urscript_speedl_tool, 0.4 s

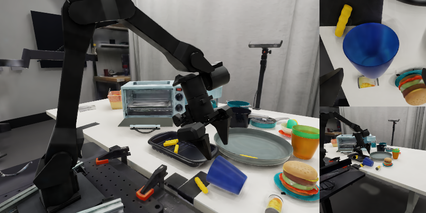R 143 231 433, 34 91 -22, 69 -8 71, 85. Camera 332, -1 26 97, 100 3 0

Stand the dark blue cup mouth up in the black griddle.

speedl(in_tool([-0.032, -0.015, 0.004, 0.10, -0.04, -0.17]), a=5)
rq_move(0)
